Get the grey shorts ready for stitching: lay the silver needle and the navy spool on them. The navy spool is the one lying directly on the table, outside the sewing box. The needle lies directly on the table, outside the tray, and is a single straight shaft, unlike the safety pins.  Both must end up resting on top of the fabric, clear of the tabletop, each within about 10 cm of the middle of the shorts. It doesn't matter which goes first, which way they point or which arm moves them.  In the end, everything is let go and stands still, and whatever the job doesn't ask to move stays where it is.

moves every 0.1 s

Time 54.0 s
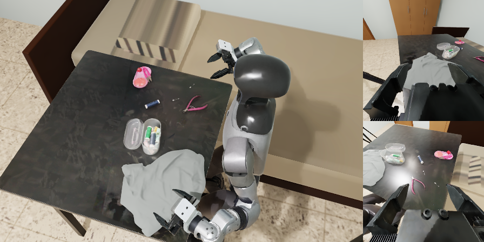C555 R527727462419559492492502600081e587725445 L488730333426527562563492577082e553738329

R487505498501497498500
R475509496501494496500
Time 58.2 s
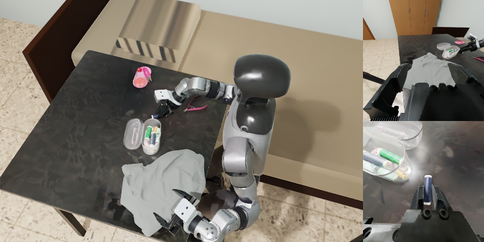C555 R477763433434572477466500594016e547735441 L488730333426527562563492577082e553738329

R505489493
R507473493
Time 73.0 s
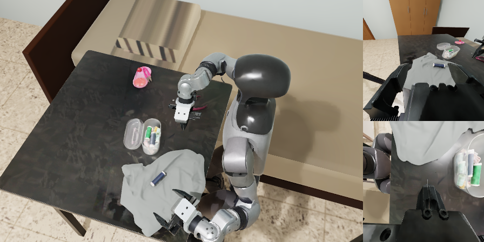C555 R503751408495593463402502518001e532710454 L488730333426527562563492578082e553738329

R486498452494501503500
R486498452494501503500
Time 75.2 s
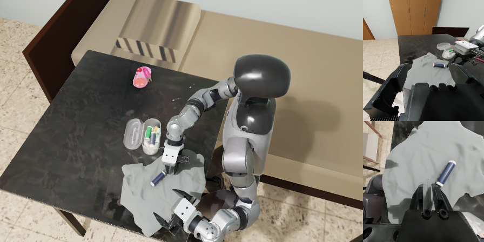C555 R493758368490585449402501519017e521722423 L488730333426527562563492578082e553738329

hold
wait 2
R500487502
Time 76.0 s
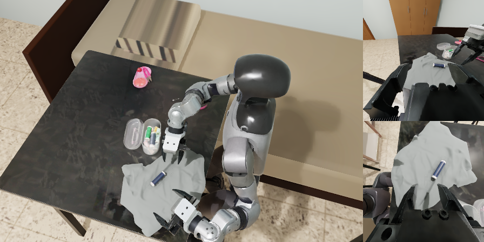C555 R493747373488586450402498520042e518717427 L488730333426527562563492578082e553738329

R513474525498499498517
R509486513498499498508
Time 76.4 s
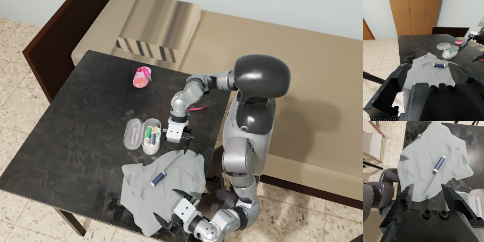C555 R496741380490585449402500519059e517712434 L488730333426527562563492578082e553738329

R501498499
hold
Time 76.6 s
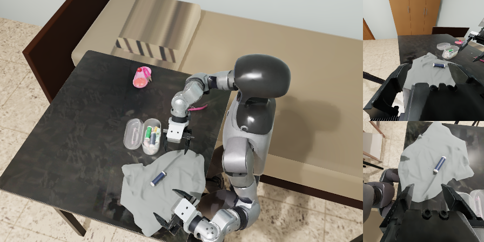C555 R497741379491585448402500518059e517712434 L488730333426527562563492578082e553738329

hold
hold
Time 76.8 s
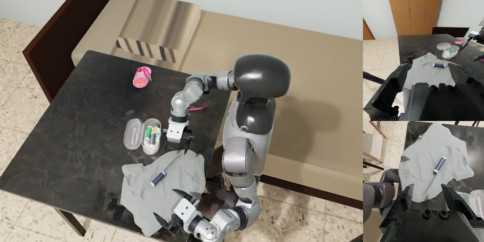C555 R497741379491585448402500518059e517712434 L488730333426527562563492578082e553738329

hold
hold
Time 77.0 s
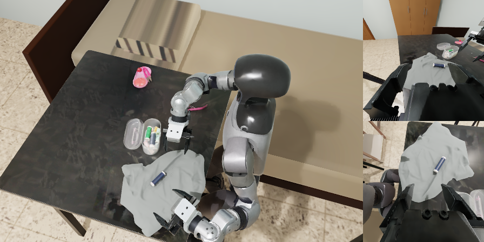C555 R497741379491585448402501519059e517712434 L488730333426527562563492578082e553738329

hold
hold
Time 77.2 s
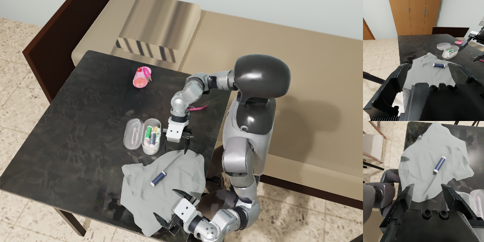C555 R497741379491585448402501519059e517712434 L488730333426527562563492578082e553738329

hold
hold
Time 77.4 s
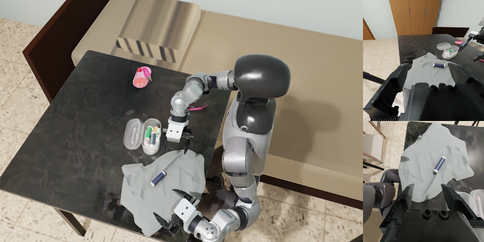C555 R497741379491585448402501519059e517712434 L488730333426527562563492578082e553738329

hold
hold
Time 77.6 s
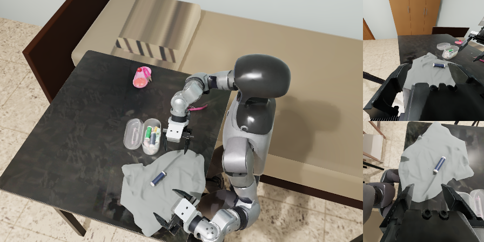C555 R497741379491585448402501519059e517712434 L488730333426527562563492578082e553738329

hold
hold
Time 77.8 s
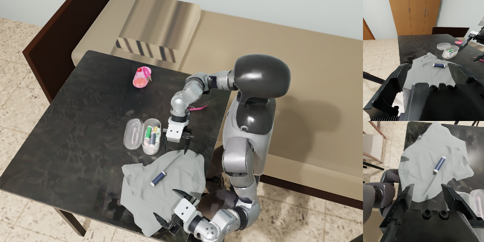C555 R497741379491585448402501519059e517712434 L488730333426527562563492578082e553738329

hold
hold
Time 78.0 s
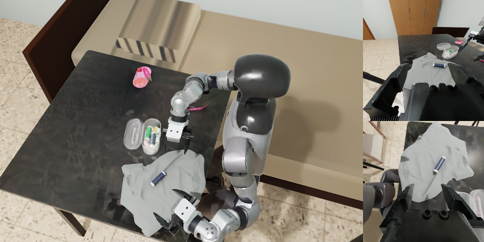C555 R497741379491585448402501519059e517712434 L488730333426527562563492578082e553738329

hold
hold
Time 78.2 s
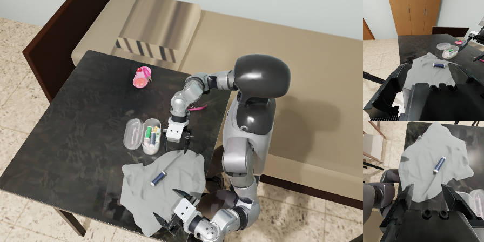C555 R497741379491585448402501519059e517712434 L488730333426527562563492578082e553738329

done
